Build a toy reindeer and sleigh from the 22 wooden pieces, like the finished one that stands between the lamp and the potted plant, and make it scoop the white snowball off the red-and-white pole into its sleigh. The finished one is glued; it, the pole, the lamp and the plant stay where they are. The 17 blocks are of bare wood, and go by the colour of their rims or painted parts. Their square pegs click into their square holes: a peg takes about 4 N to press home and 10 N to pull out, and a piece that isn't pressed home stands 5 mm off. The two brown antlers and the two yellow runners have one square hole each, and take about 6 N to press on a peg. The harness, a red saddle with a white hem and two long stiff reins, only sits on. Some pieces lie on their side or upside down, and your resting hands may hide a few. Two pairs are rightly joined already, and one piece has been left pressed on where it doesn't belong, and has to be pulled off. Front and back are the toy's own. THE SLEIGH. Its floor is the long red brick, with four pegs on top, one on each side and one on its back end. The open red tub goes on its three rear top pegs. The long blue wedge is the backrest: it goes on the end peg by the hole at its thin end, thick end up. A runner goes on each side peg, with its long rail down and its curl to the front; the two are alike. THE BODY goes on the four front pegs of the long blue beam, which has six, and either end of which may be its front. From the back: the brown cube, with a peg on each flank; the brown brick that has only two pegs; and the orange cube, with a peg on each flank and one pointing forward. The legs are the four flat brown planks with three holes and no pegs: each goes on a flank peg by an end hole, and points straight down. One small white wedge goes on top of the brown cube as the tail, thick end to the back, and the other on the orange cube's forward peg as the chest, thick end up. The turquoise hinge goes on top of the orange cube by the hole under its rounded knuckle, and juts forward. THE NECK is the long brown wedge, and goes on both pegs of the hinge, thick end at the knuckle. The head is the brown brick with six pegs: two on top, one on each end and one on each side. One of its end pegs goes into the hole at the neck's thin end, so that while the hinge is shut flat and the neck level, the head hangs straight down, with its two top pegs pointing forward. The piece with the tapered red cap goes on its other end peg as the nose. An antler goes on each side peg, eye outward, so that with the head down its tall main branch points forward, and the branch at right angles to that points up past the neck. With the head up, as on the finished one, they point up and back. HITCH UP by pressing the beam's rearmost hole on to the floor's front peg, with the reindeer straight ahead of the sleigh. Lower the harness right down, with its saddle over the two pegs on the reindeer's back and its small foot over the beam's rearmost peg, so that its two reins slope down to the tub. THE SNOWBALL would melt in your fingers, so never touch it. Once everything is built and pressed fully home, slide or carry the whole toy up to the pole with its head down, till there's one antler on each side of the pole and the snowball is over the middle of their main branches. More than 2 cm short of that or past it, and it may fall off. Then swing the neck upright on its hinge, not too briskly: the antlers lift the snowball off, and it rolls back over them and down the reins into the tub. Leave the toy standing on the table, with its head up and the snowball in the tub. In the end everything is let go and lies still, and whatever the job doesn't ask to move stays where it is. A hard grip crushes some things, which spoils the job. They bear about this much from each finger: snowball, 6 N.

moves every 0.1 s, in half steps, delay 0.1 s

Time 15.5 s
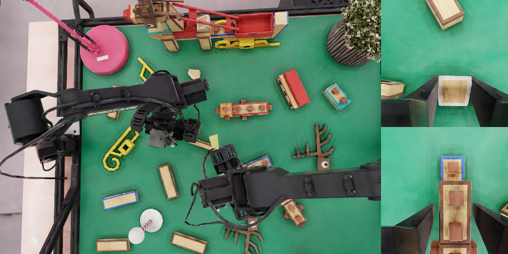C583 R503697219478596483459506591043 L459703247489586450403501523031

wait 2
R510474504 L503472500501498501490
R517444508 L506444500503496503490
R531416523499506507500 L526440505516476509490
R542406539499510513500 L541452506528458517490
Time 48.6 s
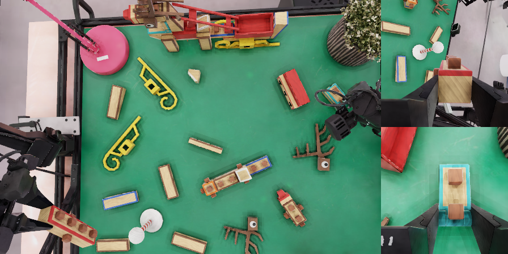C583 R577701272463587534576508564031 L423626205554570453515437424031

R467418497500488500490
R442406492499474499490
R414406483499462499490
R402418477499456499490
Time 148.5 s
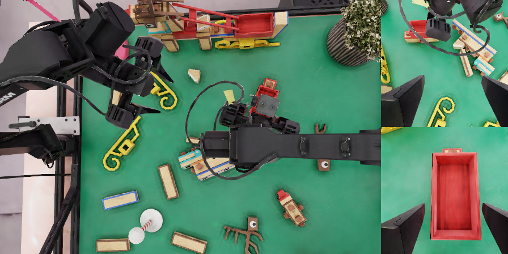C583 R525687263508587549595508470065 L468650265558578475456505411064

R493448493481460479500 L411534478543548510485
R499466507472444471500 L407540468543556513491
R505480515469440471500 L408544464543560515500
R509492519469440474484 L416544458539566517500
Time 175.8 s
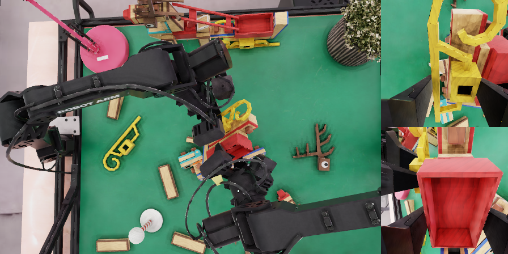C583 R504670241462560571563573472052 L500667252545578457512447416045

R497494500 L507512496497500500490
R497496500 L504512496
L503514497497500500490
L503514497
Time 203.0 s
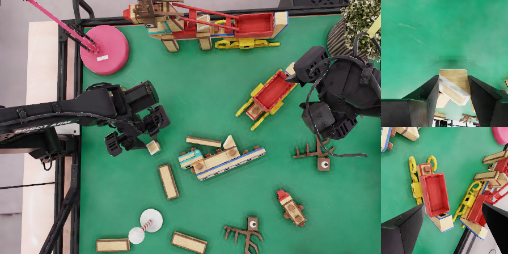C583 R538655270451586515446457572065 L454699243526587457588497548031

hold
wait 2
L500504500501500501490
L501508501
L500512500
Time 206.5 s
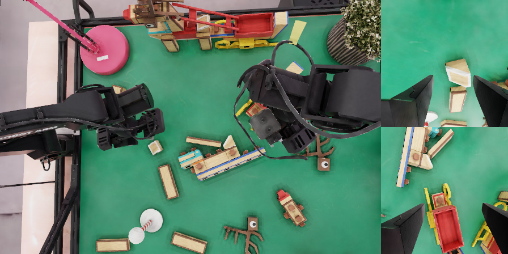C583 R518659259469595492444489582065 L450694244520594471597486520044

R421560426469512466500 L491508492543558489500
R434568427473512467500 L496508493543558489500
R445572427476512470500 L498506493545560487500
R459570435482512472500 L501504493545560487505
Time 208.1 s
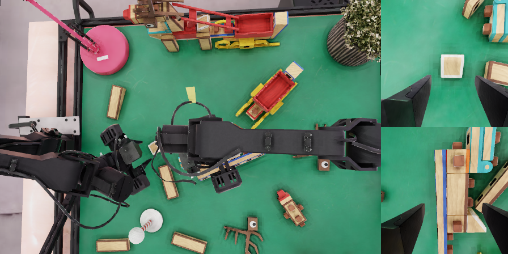C583 R497686233502594465463533587065 L449694235544587524546500411049

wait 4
R496516496500498503500 L507514504
R494532492 L513528507
R495538490 L517534508
R498538487 L517534508
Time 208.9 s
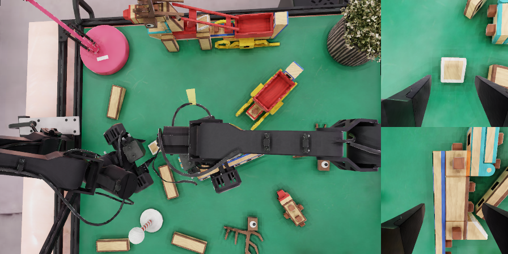C583 R496690232501594465462533587065 L451698236544586524547501412049

R500532492 L512528508
R501526493 L509522505
R501514496 L506512503
R499508499 L503506500
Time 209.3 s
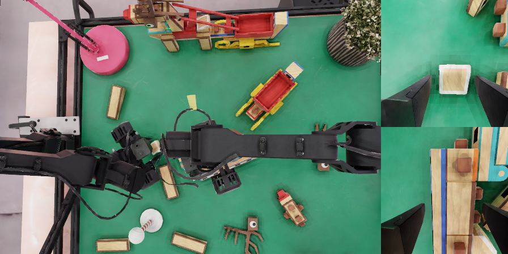C583 R496695230502594465462533586065 L453703237544586524547500412049

R499502499500500500467 L499504501501500499468
R500502500500500500467 L501502501501500499468
R500502500500500500479 L500502500500500500479
R500502500500500500486 L500500500500500500487
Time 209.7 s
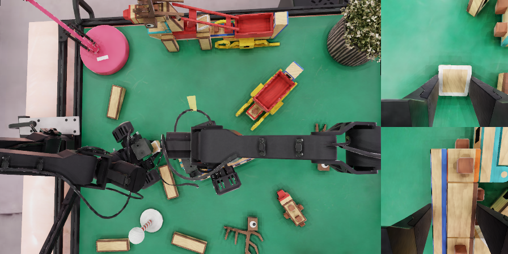C583 R496696230502594465462533586047 L453703237545586524547500412031

R500502500500500500486 L500502500500500500487
R500502500500500500486 L500502500500500500487
R500478500501502499490 L503474500497498497490
R500454500503504500490 L506448500497496494490
R499434501512520508490 L524438498488484478490
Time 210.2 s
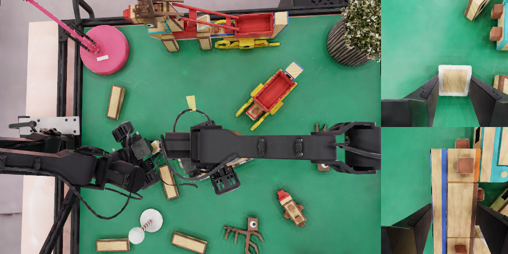C583 R496694230502594466463532587047 L454700237546586524547499412031

R501428501519536512490 L537444499479474464490
R499430504522548518490 L547444500470466453490
R502432507522552520490 L547446500467466450490
R503434508516554523490 L544444503464466448490
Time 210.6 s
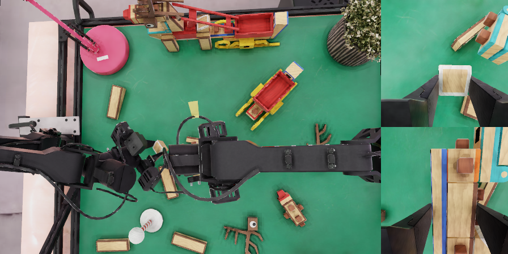C583 R496681231487597480484518597047 L462688237561576521559474424031

R504436504514552526490 L541442503463468449490
R506444505509544525490 L536440506460470449490
R506452505505540524490 L533436506460472449490
R504462507504532520490 L530434506459476451490
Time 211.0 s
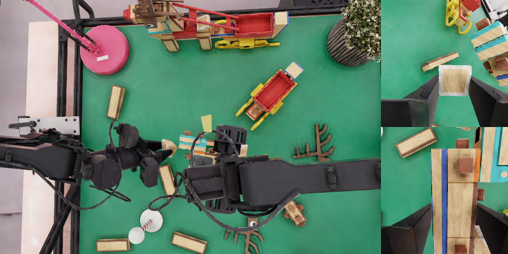C583 R497669232467594497515508599047 L470676238580556520557436449031

R504466504502524518490 L526434505459478451490
R503480503502514510490 L523440505463482457490
R500492500 L523446502467486462490
R500496500 L527464500475490471490
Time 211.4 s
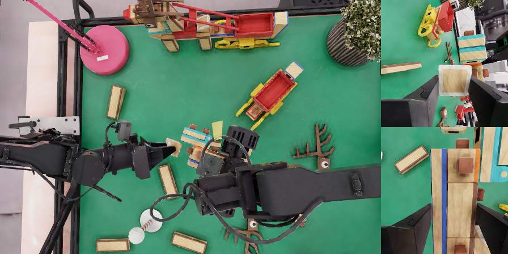C583 R498665232459591504528508596047 L475662240592534520538410478031

L531478496482494478490
L520488496491498489490
R500496500 L507494498
R500496500
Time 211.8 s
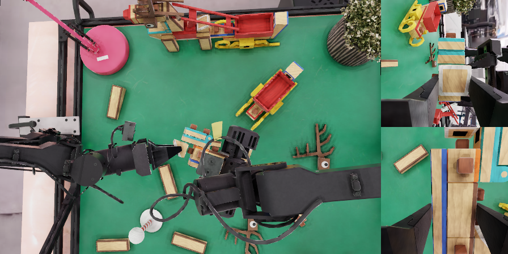C583 R498665232459591504528508596047 L479658239595525520527404489031

hold
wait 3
L499500501
L499500504
hold
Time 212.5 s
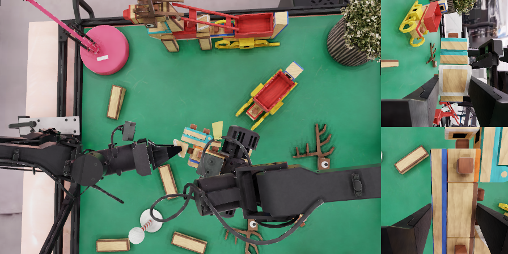C583 R498664232459591504528508596047 L479658240595525520527404489031

L503502500
L504502498
L504500498
L506500497
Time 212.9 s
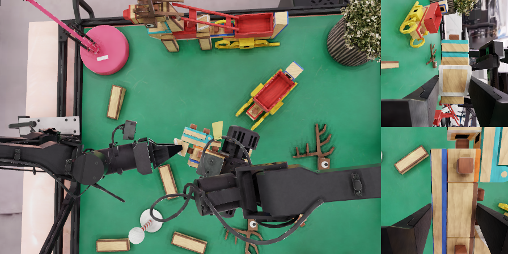C583 R498664232459591504528508596047 L480658240595525521527404489031

L506502497
L507502498
L507500498
L507500498
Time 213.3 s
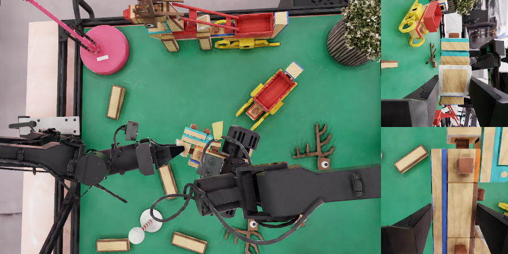C583 R498664232459591504528508596047 L481658240595525520527404489031

L507502498
L507504496
L505504494499502499490
L505504494
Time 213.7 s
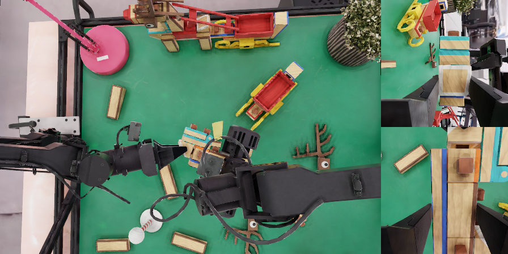C583 R499664232459591504528508596047 L482659239595524521527404489031

L507504496
L507504496
L507504496
L505506494499500499490
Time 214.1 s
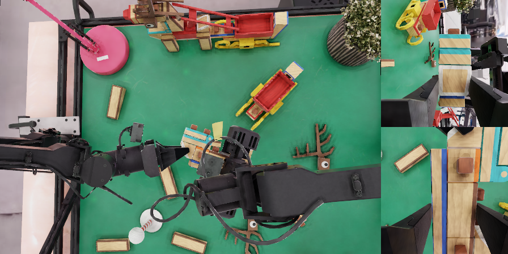C583 R499665232459591504528508596047 L483659239595524520526404489031

L504508493497502497490
L505506491
R497498503 L505506491
R496496502 L500500500500500500490
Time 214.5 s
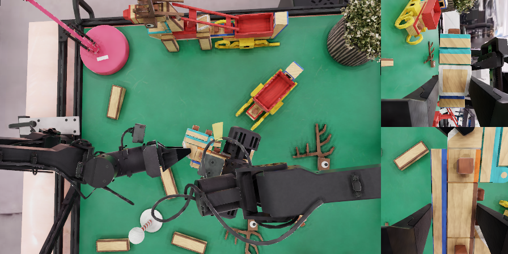C583 R499665232461592503528508596047 L484660238595522521525404490031

R496494502 L500500500
R494496503 L500500497
R496496502 L497500497
R497496503 L496500499
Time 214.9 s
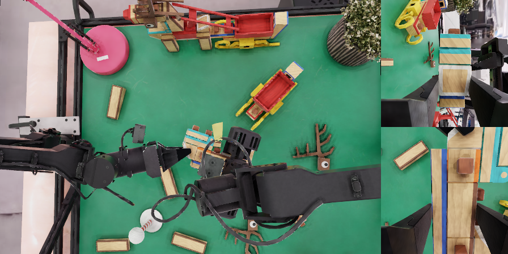C583 R499665232461592504528508596047 L484660238595522521525404490031

R496496502 L496498499
R496496502 L497500497
R497496503 L496496502
R499496501 L495492506502500504490
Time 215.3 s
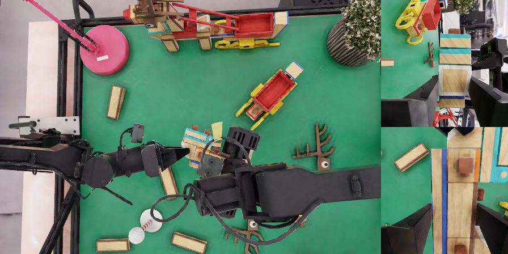C583 R499665232460592504528508596047 L483660239595522521525404490031

L493492507
L495490506502500504490
L497496503
hold
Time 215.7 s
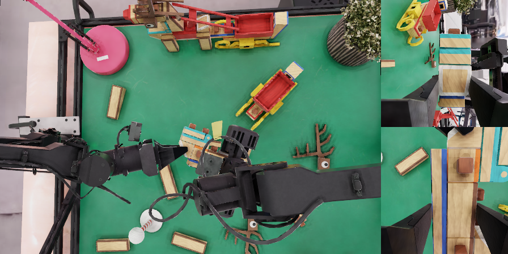C583 R498664233458591505528508596047 L482658239595525520527404490031

R503504500
hold
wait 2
R500500500500498500514
R500500500500498500514
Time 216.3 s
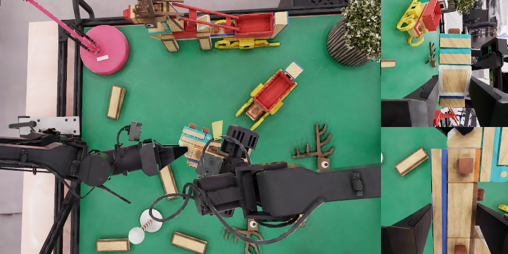C583 R498664233458591504528508596048 L482658239595525520528404489031

R500502500500500500511
hold
L500496500
hold
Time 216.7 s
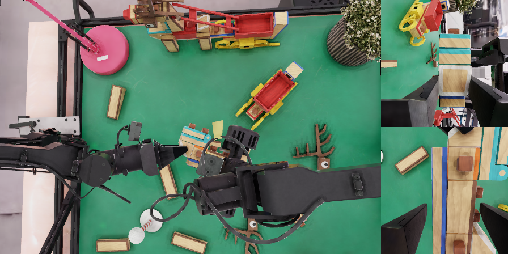C583 R498664232458591504527508596060 L482659239594526520528405489031

hold
R513472495
R524446492
R538414494499496501487
R548398498499492501487
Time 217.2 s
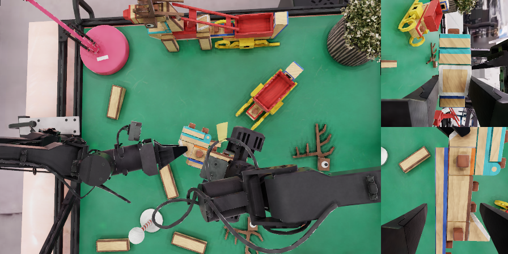C583 R501657231458591504527508596057 L482659239594526520528405489031

R559392525499474504492 L504482487500504492490
R566398550500458508500 L509464476499506483490
R573402557502448515500 L509446461496510475490
R580402549504446520500 L510434454495514470490
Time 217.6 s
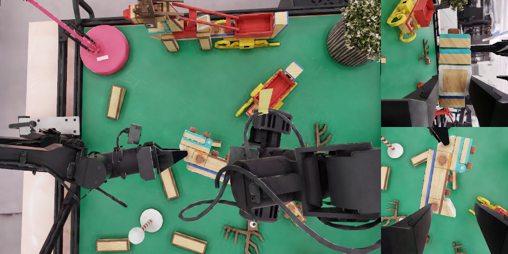C583 R513636238454589494507510599047 L483654236597518517520403489031

R586406536511444526500 L505422447493516466490
R589408528517442532500 L501414443492516462490
R571420512524442536500 L492416444490516464490
R552434502528442540500 L485418448490516464490
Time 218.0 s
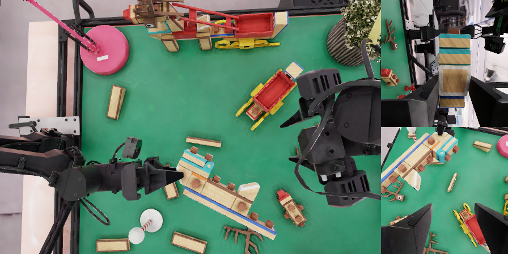C583 R529616245443579480467500594047 L483638226600495506496400493031

R522452491534446543500 L481430455490514469490
R502464486537448543500 L482438464492512473490
R474478475540450542500 L483452471495510479490
R456486470541454544500 L485458478495508482490
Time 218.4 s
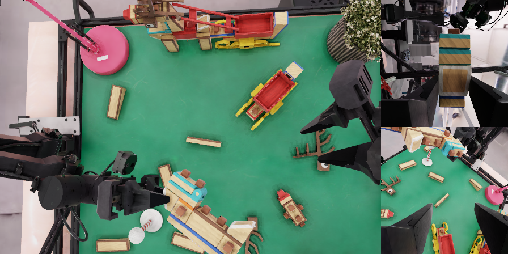C583 R533607243431566472439467572047 L479625217597475498475403501031

R435500456541454547500 L491478489495504490490
R422508443541456547500 L498494496
R418520427540458548500
R420526415539460550500
